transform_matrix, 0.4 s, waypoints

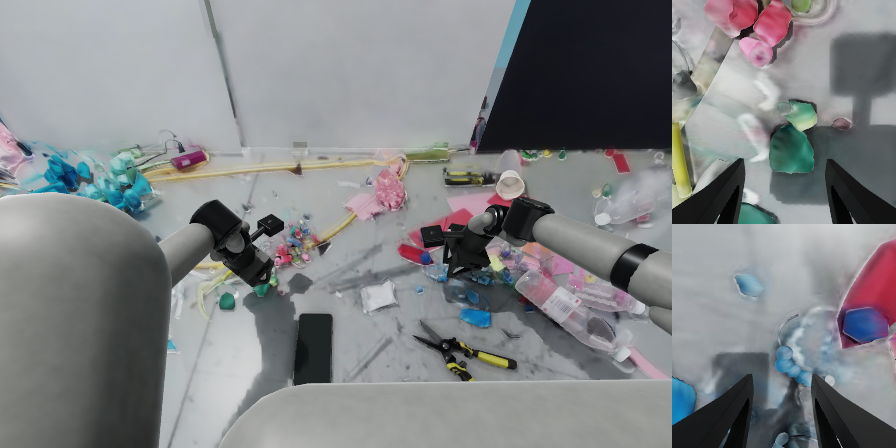R 516 -203 54, 0 25 -97, 100 0 0, 37. L 503 234 56, 21 -17 -96, -64 -77 -1, 49. Base. Camera 64 60 676, 69 0 -72, -1 -100 0
right matrix: -0.002 1.000 0.001 0.516 0.968 0.002 0.249 -0.203 0.249 0.002 -0.968 0.054; gripper: 0.037
left matrix: 0.740 -0.639 0.209 0.503 -0.618 -0.769 -0.166 0.234 0.267 -0.007 -0.964 0.056; gripper: 0.049
base: 0.000 0.000 0.000

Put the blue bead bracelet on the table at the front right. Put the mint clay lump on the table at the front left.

right matrix: 0.000 1.000 -0.004 0.519 0.967 0.001 0.255 -0.198 0.255 -0.003 -0.967 0.016; gripper: 0.038
left matrix: 0.743 -0.638 0.202 0.499 -0.615 -0.770 -0.169 0.232 0.263 0.002 -0.965 0.017; gripper: 0.051
